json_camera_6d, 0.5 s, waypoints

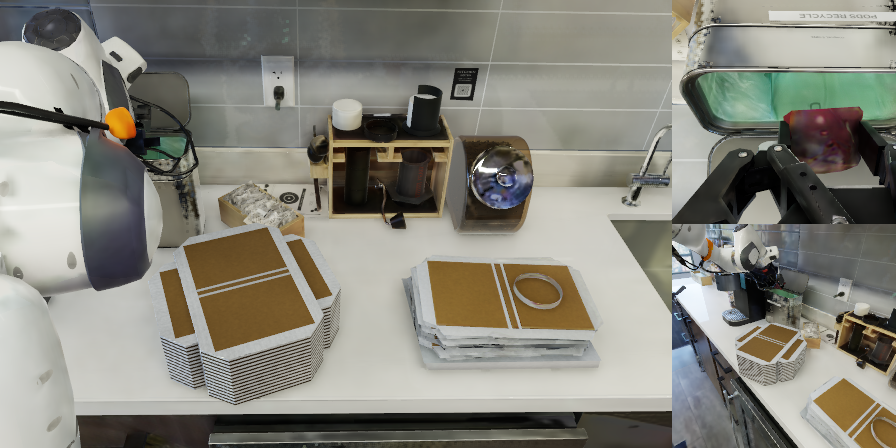R -387 -165 1032, -11 22 97, -99 4 -12, 53. Camera 777, 2 -79 -62
{"arm": {"position": [-0.387, -0.165, 1.032], "rotation": [0.061, 0.975, -0.213, -0.993, 0.037, -0.116], "gripper": 0.053}}

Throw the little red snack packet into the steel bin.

{"arm": {"position": [-0.391, -0.181, 1.060], "rotation": [0.077, 0.975, -0.207, -0.993, 0.055, -0.109], "gripper": 0.012}}
